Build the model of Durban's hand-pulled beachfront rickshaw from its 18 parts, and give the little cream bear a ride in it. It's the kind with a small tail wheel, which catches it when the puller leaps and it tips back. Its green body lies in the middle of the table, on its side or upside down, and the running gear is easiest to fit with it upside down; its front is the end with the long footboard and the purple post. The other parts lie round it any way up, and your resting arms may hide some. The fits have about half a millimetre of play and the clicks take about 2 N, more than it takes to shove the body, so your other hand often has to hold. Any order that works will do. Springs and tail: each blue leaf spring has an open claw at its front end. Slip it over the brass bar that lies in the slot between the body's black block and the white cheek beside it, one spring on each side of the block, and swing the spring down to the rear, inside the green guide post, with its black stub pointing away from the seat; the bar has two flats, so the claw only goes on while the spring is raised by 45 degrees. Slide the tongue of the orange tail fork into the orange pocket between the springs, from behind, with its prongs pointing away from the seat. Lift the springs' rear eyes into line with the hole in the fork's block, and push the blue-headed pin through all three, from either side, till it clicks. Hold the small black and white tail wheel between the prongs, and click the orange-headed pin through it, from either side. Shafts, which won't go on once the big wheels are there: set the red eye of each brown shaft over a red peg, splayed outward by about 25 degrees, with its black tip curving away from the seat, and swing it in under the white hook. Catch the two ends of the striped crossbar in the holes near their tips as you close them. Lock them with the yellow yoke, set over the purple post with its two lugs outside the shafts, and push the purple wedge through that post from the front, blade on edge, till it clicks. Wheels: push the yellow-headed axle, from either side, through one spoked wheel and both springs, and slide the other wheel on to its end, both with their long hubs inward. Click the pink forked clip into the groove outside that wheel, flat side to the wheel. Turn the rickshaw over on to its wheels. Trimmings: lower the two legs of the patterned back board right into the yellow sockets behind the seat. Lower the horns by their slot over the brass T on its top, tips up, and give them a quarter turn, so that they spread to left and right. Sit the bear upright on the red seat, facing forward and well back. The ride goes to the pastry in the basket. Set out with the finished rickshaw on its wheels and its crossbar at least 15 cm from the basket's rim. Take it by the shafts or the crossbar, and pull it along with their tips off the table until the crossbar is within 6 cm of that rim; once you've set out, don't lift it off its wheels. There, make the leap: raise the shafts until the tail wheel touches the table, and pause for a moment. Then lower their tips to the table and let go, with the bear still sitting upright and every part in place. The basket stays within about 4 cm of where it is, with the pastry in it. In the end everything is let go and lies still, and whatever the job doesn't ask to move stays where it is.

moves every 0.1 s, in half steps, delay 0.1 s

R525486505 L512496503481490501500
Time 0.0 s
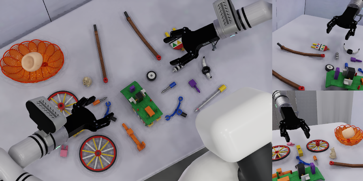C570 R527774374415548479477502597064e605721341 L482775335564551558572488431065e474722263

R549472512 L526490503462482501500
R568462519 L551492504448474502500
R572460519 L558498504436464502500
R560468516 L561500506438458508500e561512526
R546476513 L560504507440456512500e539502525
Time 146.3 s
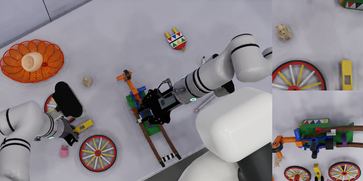C570 R508760324439578486533509406020e604722339 L460798323521597515555501416015e449695263

hold
hold
R506514517496498502500 L498492499
R511526537493496505500 L499484497
R525544565489496503500 L500470500
R527548573485494505500 L499460502
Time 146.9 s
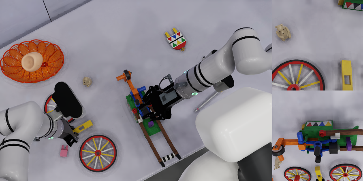C570 R509763328438576481537507407020e608721340 L460796323521597515554501416015e448693262

R525546572485496505500 L513446505
R522538561488498505500 L529436505
R514526543491498504500 L561432506500504500490
R511520532492498502500 L583432504500508500490
R504508516 L604444505502512501490
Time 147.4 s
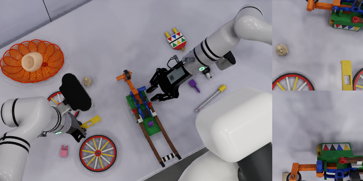C570 R514773342436571472541501409020e614718343 L467784323521597514555500417015e445686261

R502502508 L606456504501512503490
L614476503500514500490e515516541
R502502504 L619490506501514498490e526532550
R502502504 L607512502501510498490
L590524504501510498490
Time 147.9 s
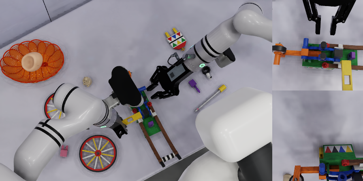C570 R514774343435570470541499409020e614717344 L497776323523597512548500412015e448686269

L559532502
L544530504
L519518504
L511504502
hold
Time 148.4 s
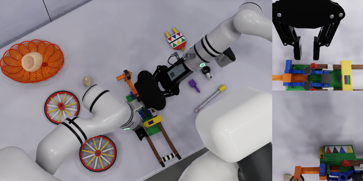C570 R514774344436570470541499409020e614717344 L508782323523597511544500410015e453692275

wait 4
R490512494
R478522490
R472528484
R471526486
R481516489
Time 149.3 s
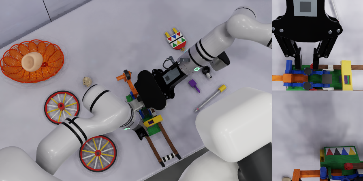C570 R511778342436570470541499409020e611719343 L508782323524597512544500410015e453692275

R490504494
R497500498
hold
R498502499
hold
R498502499502500501480
R498500499502500501480
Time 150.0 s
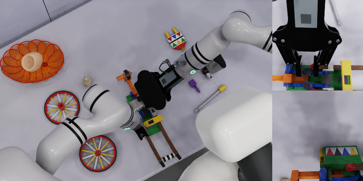C570 R509780341436570470541499409015e609719342 L509781323524596512544500410015e453692275

R499500497500500500490e506496506
R498500499499500502491e505494507
R500500500500500500491
hold
hold
